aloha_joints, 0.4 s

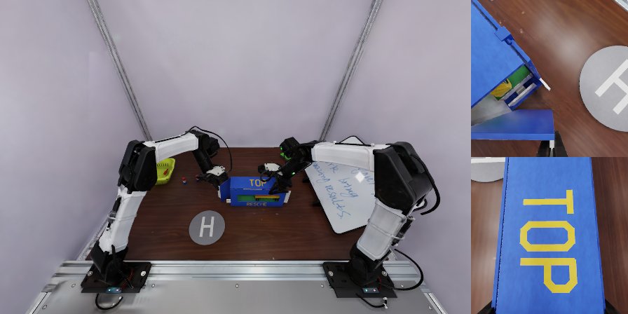R joints 27 101 74 -44 -31 -57, 303 -149 107, 1 57 -82, 100 -1 0, 75. L joints -34 132 117 -81 34 101, 303 85 96, -38 -41 -83, -73 68 -1, 3. Camera -171 0 651, 78 1 -63, 0 -100 -1
[-0.591, 2.304, 2.043, -1.414, 0.587, 1.770, 0.03, 0.477, 1.768, 1.283, -0.776, -0.535, -0.996, 0.80]

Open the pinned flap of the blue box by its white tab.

[-0.590, 2.306, 2.043, -1.417, 0.589, 1.781, 0.21, 0.478, 1.767, 1.283, -0.776, -0.535, -0.998, 0.74]
